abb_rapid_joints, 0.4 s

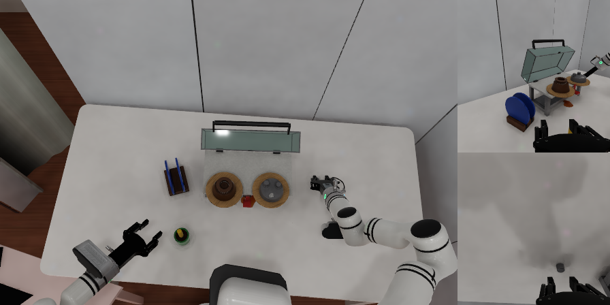R joints 48 79 6 77 6 -33 113, 470 -275 46, 63 0 -78, -1 100 -1, 32. L joints 30 -92 -80 -87 -130 51 -71, 279 239 163, 71 -59 -38, -64 -77 0, 45. Camera 35 32 1284, 39 -1 -92, 0 -100 1
T_ROB_R: MoveAbsJ [48.3,78.6,5.7,77.4,5.8,-33.1,112.7], vmax, fine, tool0;
T_ROB_R: g_MoveTo 32.2;
T_ROB_L: MoveAbsJ [29.6,-92.3,-79.9,-87.4,-129.8,51.3,-70.7], vmax, fine, tool0;
T_ROB_L: g_MoveTo 44.5;

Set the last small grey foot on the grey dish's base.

T_ROB_R: MoveAbsJ [50.5,79.4,4.0,76.0,8.3,-32.3,113.2], vmax, fine, tool0;
T_ROB_R: g_MoveTo 32.6;
T_ROB_L: g_MoveTo 45.6;
